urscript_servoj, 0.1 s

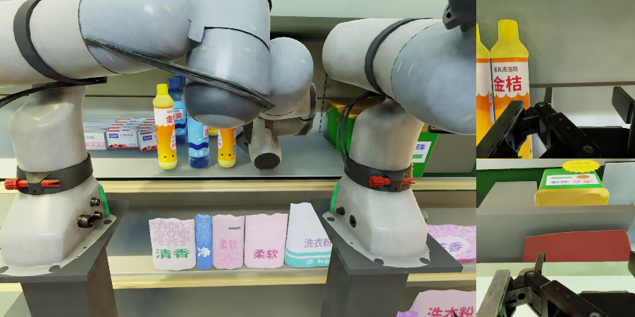R joints -16 -93 -34 -155 -23 95 -27, 141 -517 411, 50 -2 -86, 1 100 -1, 88. L joints 62 -82 -117 -116 81 138 5, 523 -123 139, 97 -1 24, -1 -100 -2, 68. Camera -533 0 369, 92 -6 -38, -5 -100 2
servoj([-0.2708, -1.6187, -0.5889, -2.7101, -0.4025, 1.6549, -0.4778]) # right
rq_move(0) # right
servoj([1.0740, -1.4323, -2.0477, -2.0183, 1.4121, 2.4128, 0.0906]) # left
rq_move(59) # left

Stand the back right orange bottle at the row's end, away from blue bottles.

servoj([1.0894, -1.3863, -2.0585, -2.0184, 1.4416, 2.4031, 0.0845]) # left
